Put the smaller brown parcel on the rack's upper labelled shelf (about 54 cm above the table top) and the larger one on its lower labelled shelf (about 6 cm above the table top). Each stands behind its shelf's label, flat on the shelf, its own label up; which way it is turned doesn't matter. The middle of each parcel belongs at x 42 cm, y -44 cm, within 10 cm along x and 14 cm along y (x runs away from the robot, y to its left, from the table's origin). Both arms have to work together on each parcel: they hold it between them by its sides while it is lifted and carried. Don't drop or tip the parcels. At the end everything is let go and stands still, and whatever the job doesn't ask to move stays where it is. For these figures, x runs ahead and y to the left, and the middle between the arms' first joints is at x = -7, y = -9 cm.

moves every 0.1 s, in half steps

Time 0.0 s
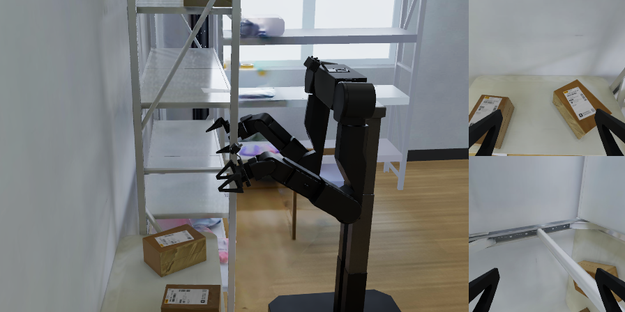C520 R477672753409539489539592504099e579694749 L488669639408538490489500599099e598693640

R512512519506494501489 L499490506505510494500
R520526536514490502489 L497478508507520489500
R536544556522490500495 L491458505507522493500
R540546557522488500500e577502599 L487442505509524495500
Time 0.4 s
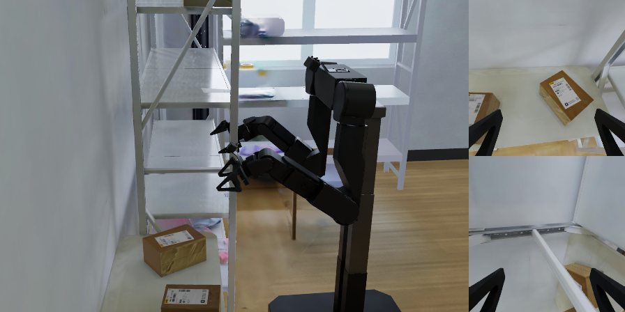C520 R481675758408538487536592513088e585695755 L489670643412546505501493600099e596693636

R543548549522486500500e581496600 L488444519513530491500
R545546551528484501500 L485448523515534490500
R549552532524482499500 L479454526516534486500
R549552526524482499500 L476466532516534482500e431458434
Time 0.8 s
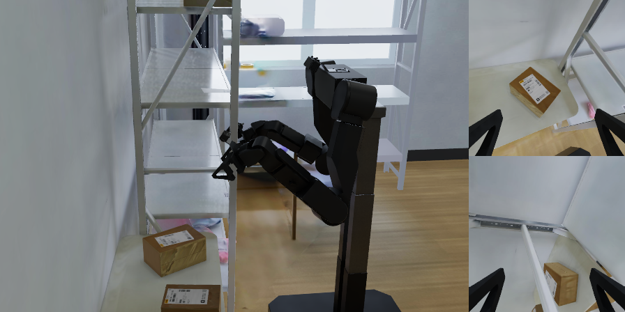C520 R490682766409536482528589535088e603693773 L487659653423551539529474592099e583688628

R553560512525482497500 L471476543516536480500e431452432
R552560504525482497500 L474490549511540477500
R554560486525480495500 L467498563511538473500
R553556476527480497500 L464508572508536469500e412448474
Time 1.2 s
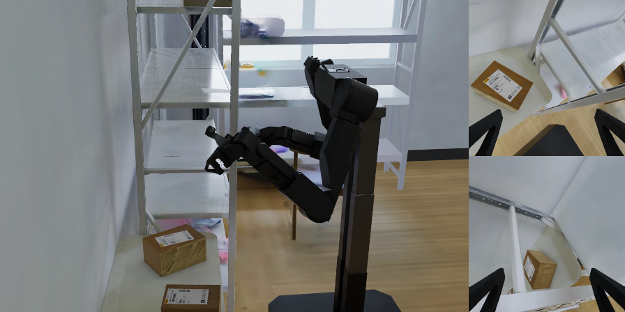C520 R501690765411538476521582553088e618688781 L483657665447557563548458577099e568680620

R551552459526478499500 L458524590498532464500e402440481
R552554453528476497500 L456548584478528461500
R549552443528474499500 L452562571468518462500
R547550441528474501500 L450572571464512466500e395416502
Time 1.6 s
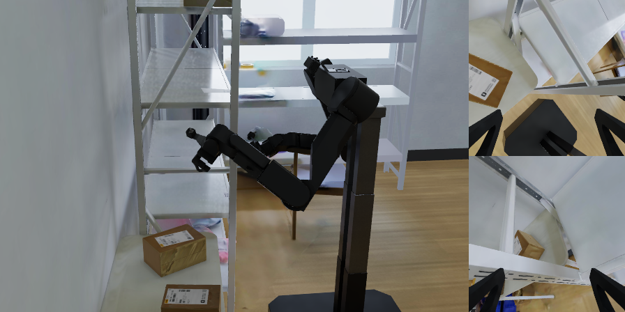C520 R510697755413540470508569572088e626683786 L476667683475575562549455574099e549668620

R543552438528474503500 L450580565455508471500
R541550440530474505500 L448588548450502476500
R537552440530476505500 L445596540451498484500
R535550442531476508500 L443604526449496490500e425436560
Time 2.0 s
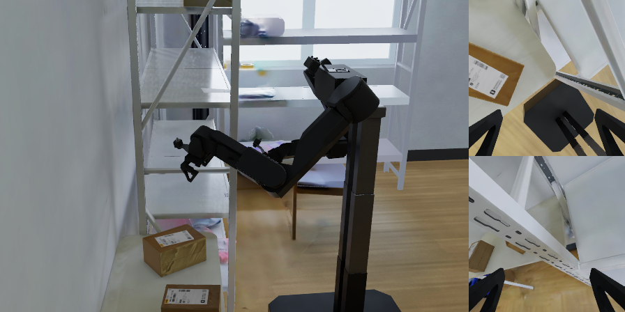C520 R516703743415540466490551585088e628681789 L466685694486593534546476585099e533657629

R530550445531476508500 L437610505450494500500e436438553
R528550449533476508500 L428608482446494512500
R522548452533478508500 L433608472455494521500
R518544452532480506500 L439608471461496528500
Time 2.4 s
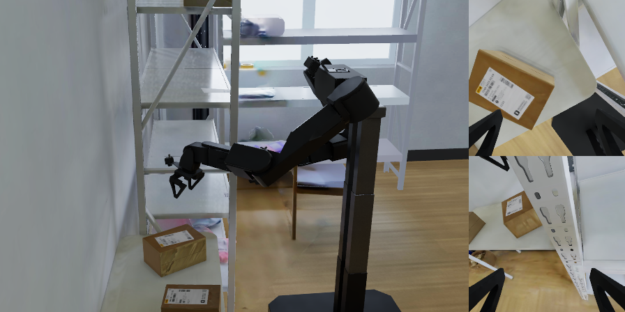C520 R520709734417541463475531592088e627681790 L453703694474596507545506589099e525650639

R511540455524480505500 L449596466468498531500
R505534456512480503500 L461590469477500528500
R502534466512482503500 L475584473483502524500
R501536472514484504500 L485580474486502521500
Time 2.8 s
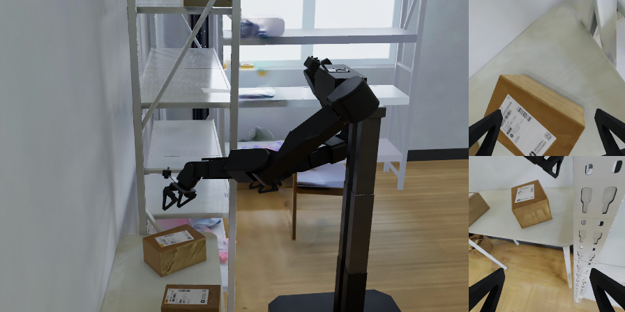C520 R521714725420542457462518590088e622683790 L441719691447585494542533585099e524652649

R499532474512484503500 L490564479488502519500
R499528476510486501500 L492552481490502515500
R499522490508492501500 L500534486493502505500
R500516498504496500500 L508520485494498497500
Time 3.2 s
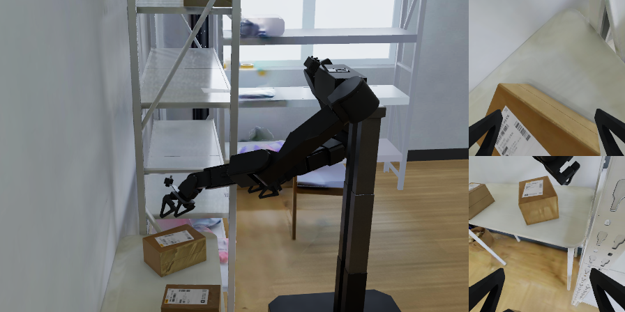C520 R521717721422542454456514588088e619685790 L439725690439578492540540583099e525655653

R502514502 L505510489
R502512502 L505508491
R502510502 L505508492
R502510502 L505508492
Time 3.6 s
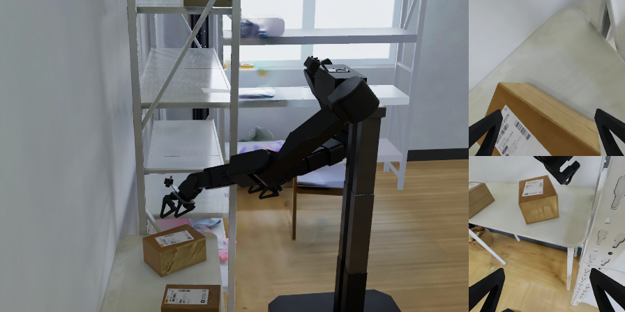C520 R521717721422542454455514588088e619685790 L439726690439579492540540582099e525655653

R500508502 L503508492
R500506500 L503506492
L503504494
hold
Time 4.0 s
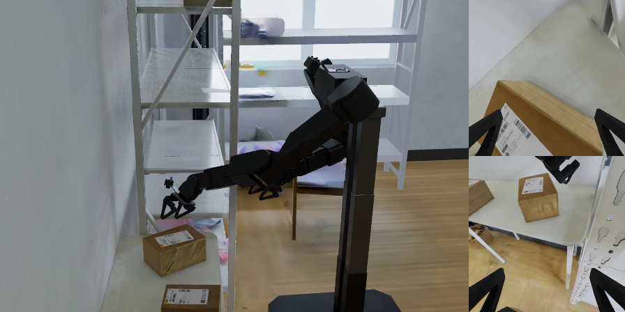C520 R521718721422543454455513588088e619685791 L439727689439579491540540582099e525655654

hold
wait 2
L490526501498512500500
L481554504498524500500
L488548485494510497500
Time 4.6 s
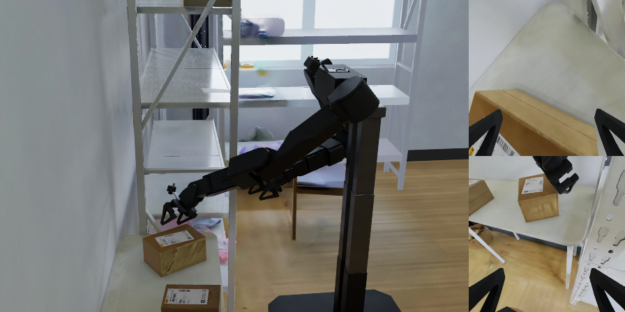C520 R521718721422543454455513588088e619685791 L440736691440580498550539577099e525655658

L489518469492496499500
L495490469
L508484465498500504500
R499504494504498502500 L533484474504512504500
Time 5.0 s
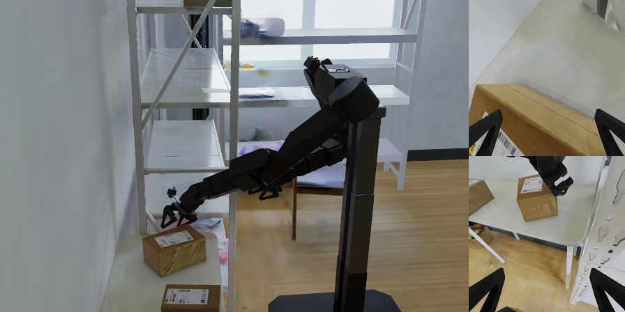C520 R521718721422543454454512588088e618685791 L441736686439579496549542576099e527656654

R498508486508496503500 L563500473502516500500
R497512477508494503500 L573498474504522502500
R493512473509492505500 L573494474506522503500
R491518469511490505500 L566490465504522502500
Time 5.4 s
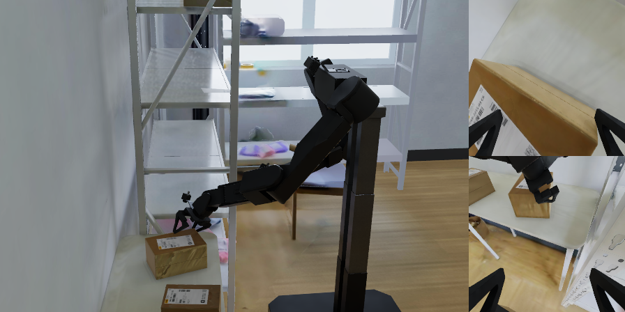C520 R520721718423543453449502586088e615686790 L455737678439579504558542570099e536662632

R492518465511490507500 L561490457502520500500
R488522460515488508500 L549490457502516500500
R489524456515488508500 L537490462502514502500
R481522452515488508500 L519480496502510502500
